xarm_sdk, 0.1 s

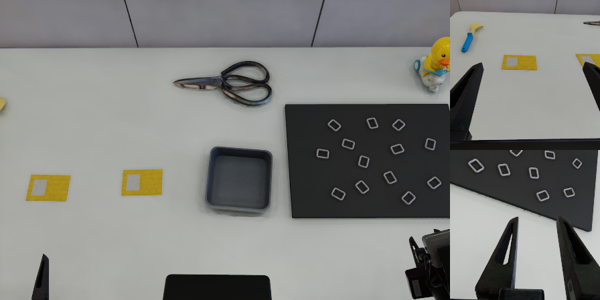R 171 -325 137, 84 4 -54, 23 -93 29, 36. L 123 334 116, 100 1 -3, 1 -100 4, 96. Camera -14 -11 855, 42 1 -91, 2 -100 0
right.set_servo_cartesian([170.5, -324.8, 136.5, 151.5, -52.4, 37.2])
right.set_gripper_position(317)
left.set_servo_cartesian([123.5, 334.4, 115.9, 123.3, -87.2, 57.5])
left.set_gripper_position(850)

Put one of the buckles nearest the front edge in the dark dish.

right.set_servo_cartesian([219.4, -335.5, 119.4, 161.9, -35.7, 36.7])
right.set_gripper_position(307)
